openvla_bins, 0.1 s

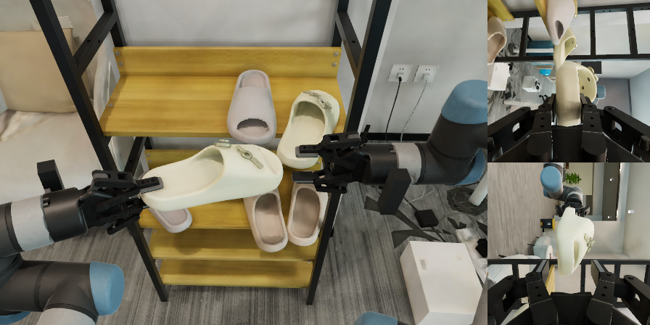R 103 4 653, -100 1 1, -1 -69 -72, 56. L -152 49 606, 91 -22 36, 9 -72 -69, 28. Camera 1401, -1 -69 -72

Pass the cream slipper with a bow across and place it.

128 128 128 128 128 128 168 128 128 128 128 128 128 0
